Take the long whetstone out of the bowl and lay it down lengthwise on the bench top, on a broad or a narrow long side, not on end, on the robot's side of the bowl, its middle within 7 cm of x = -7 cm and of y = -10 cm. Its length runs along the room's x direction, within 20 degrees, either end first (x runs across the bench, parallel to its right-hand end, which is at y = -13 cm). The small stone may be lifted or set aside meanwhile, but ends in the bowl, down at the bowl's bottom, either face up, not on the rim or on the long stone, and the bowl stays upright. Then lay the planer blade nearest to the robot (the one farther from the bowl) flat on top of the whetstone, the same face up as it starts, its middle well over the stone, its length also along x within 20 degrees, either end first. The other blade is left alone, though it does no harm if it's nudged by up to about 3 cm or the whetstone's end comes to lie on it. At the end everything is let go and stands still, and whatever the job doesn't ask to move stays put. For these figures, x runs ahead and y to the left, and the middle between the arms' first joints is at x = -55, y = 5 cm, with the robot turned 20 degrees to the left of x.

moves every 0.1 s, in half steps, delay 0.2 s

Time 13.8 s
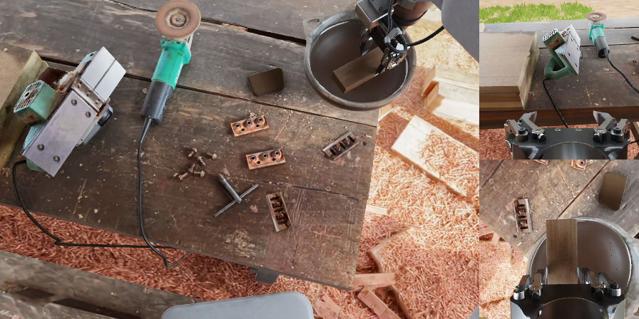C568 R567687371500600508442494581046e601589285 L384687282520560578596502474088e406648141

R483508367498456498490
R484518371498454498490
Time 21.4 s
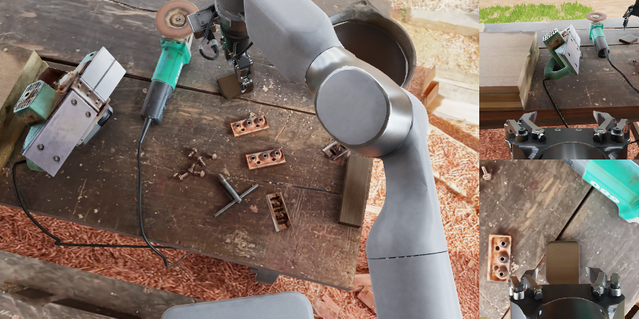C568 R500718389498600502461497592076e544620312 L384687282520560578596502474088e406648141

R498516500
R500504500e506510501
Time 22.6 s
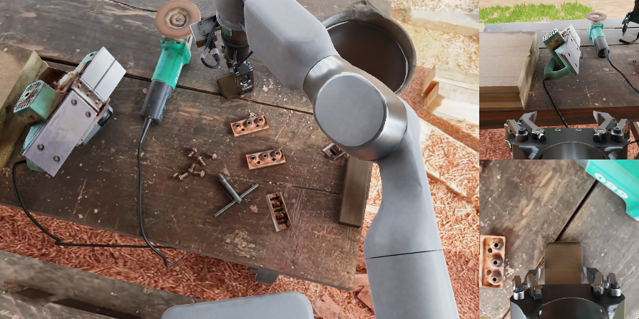C568 R500722389498600502461497592059e545624312 L384687282520560578596502474088e406648141

R500502500500500498487
R500502500500500498487
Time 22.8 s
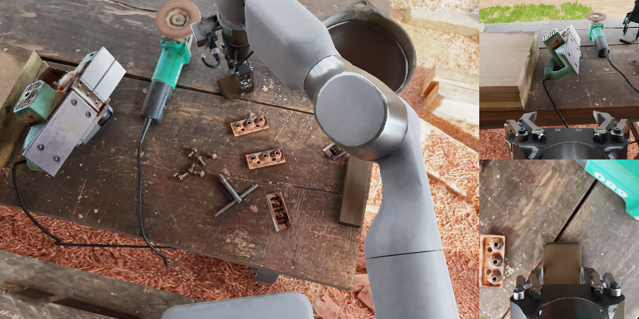C568 R500722389498600502461497592059e545624312 L384687282520560578596502474088e406648141

R500488500
R500476500502500500490
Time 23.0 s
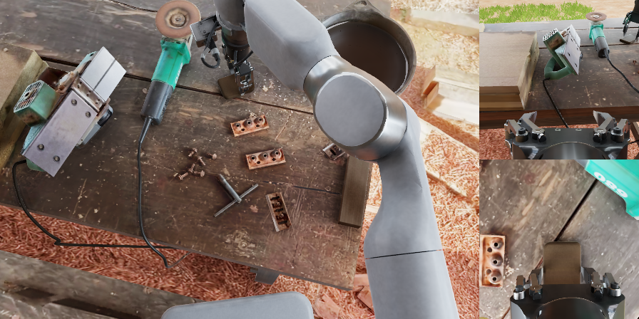C568 R500722389499600502461497592059e545624312 L384687282520560578596502474088e406648141

R498442502506500503490
R497412504508500503490
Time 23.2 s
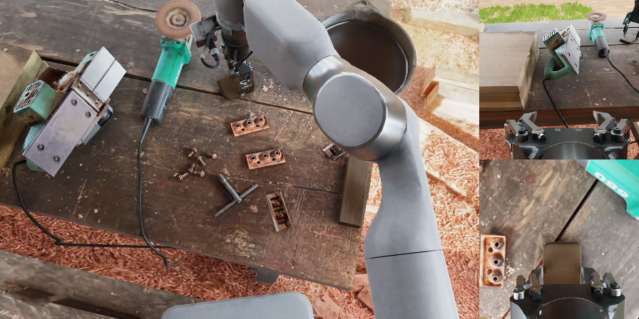C568 R500720388499600502461497592059e546621312 L384687282520560578596502474088e406648141

R497382504509498504490
R498370502509498504490
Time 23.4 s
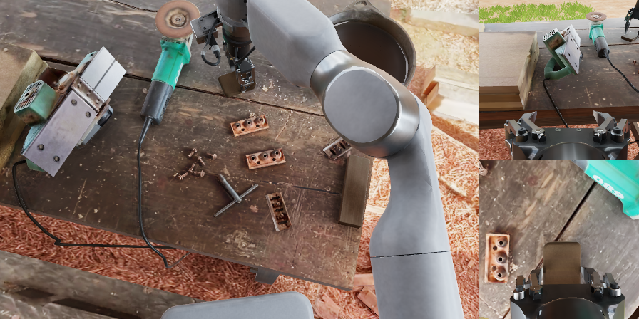C568 R500714389498600505462495592059e548616311 L384687282520560578596502474088e406648141

R534384504508500501490
R566402506506500501490
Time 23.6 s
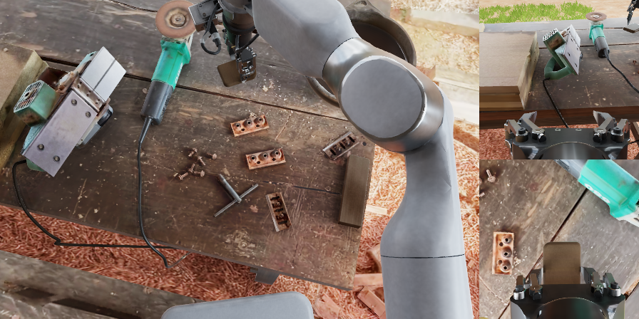C568 R502698389497600508461491592059e553607309 L384687282520560578596502474088e406648141

R604448508e584466482
R620478509502500498490e586482485
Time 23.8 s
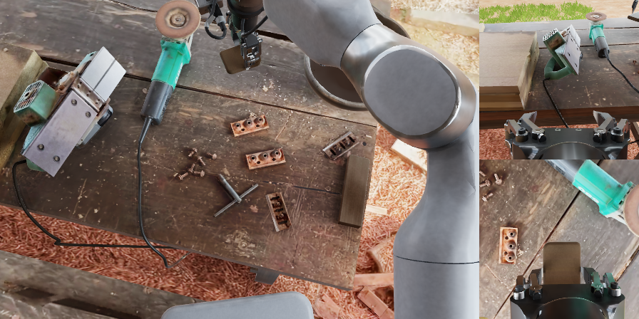C568 R507692389496599509462490592059e558603308 L384687282520560578596502474088e406648141

R625498504
R623494507501498496490
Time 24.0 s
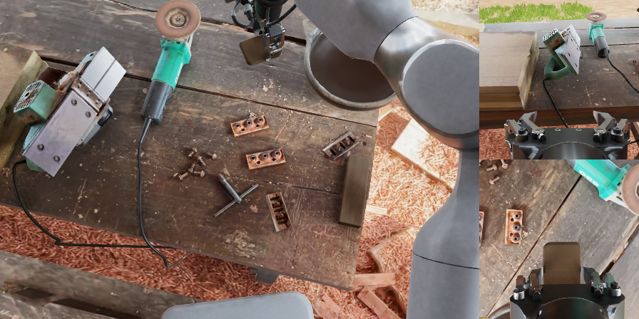C568 R523690390497599510462490592059e569601306 L384687282520560578596502474088e406648141

R624494510
R624494510
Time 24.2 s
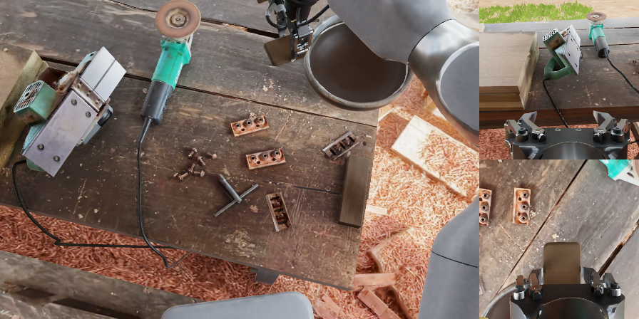C568 R533690391498599510461490592059e574600304 L384687282520560578596502474088e406648141

R626504510503502496490
R624514510e544498481
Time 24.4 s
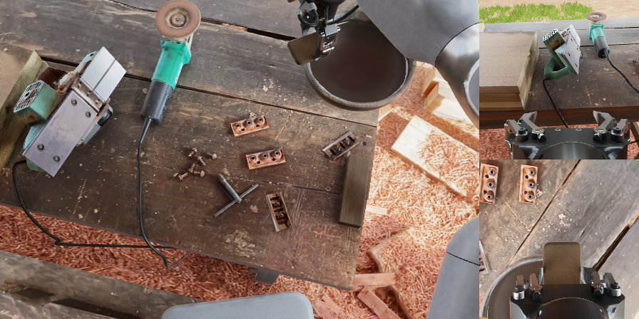C568 R545690392498600510460490591059e581600302 L384687282520560578596502474088e406648141

R592554506494500499490e518524503
R570586506488500500490
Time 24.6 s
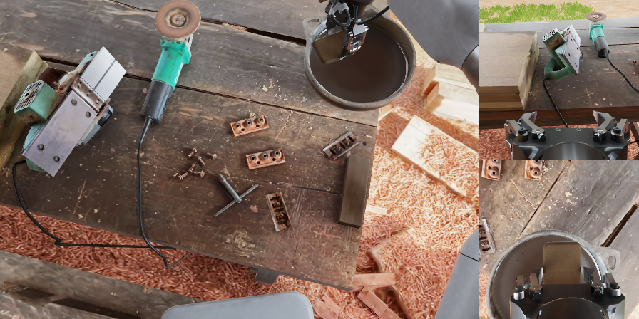C568 R560693393499600510461491591059e586602301 L384687282520560578596502474088e406648141

R540604503486502500490
R524598502490502500490
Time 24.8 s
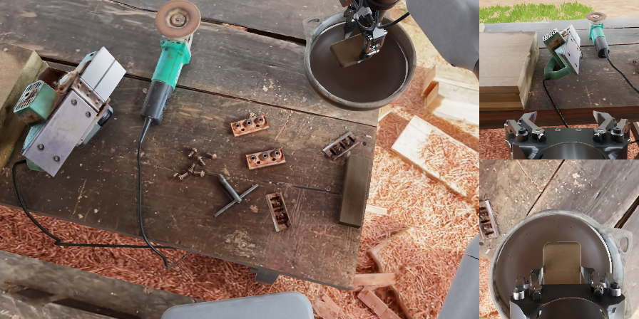C568 R565700393499600506460494591059e586606303 L384687282520560578596502474088e406648141

R505568505494500501490
R503548505
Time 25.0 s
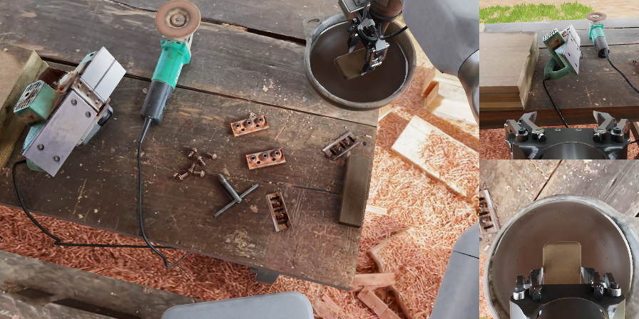C568 R568711393499600502461498592059e584613305 L384687282520560578596502474088e406648141

R499528506
R499524504
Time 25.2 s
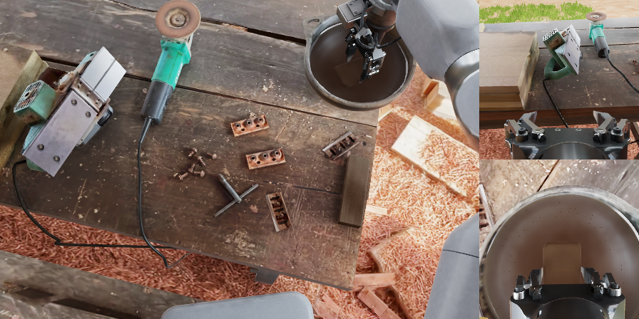C568 R568717393499600500461500592060e583617307 L384687282520560578596502474088e406648141

R499512504500500500514e487502504
R500502502500500500514e489496504
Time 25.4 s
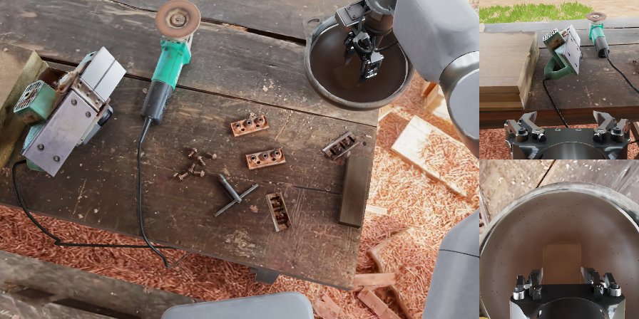C568 R568719393499600500461500592060e582618308 L384687282520560578596502474088e406648141

R501494504502500498511
R501492506
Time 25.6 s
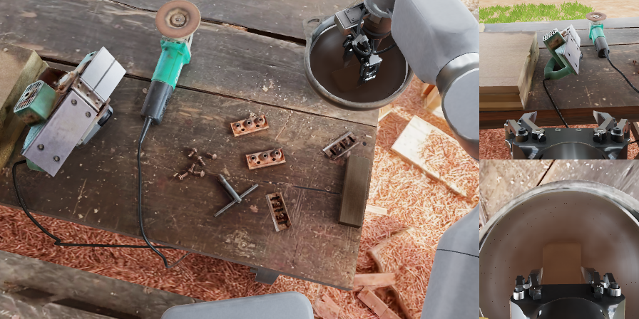C568 R568720393499600500461500592070e581618308 L384687282520560578596502474088e406648141

R500496502
R500496502
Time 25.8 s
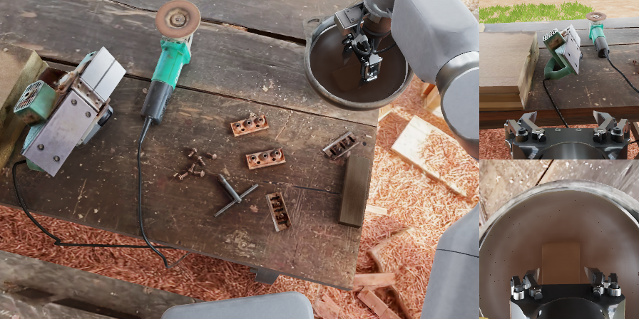C568 R568720393499600500461499592071e581618308 L384687282520560578596502474088e406648141

hold
hold
hold
